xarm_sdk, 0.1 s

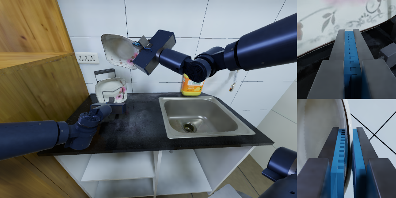R 634 -171 542, 94 30 16, 12 -74 67, 5. L 712 -48 206, 84 -34 -41, -38 -93 0, 0. Base. Head -23 32. Camera 143 -29 572, 79 -33 -52, -38 -92 1
right.set_servo_cartesian([634.3, -171.2, 541.9, 76.4, -46.7, 117.4])
right.set_gripper_position(42)
left.set_servo_cartesian([711.7, -48.1, 205.7, 179.5, -65.6, -21.6])
left.set_gripper_position(0)
base.move(0.0, 0.0, 0.0)
head.move(-23.0, 31.5)

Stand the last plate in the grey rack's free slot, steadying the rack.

right.set_servo_cartesian([640.2, -152.6, 546.3, 75.7, -45.8, 121.8])
right.set_gripper_position(0)
left.set_servo_cartesian([711.8, -47.9, 205.8, 179.4, -65.6, -21.6])
base.move(-0.1, 0.1, 0.0)
head.move(-22.9, 31.5)
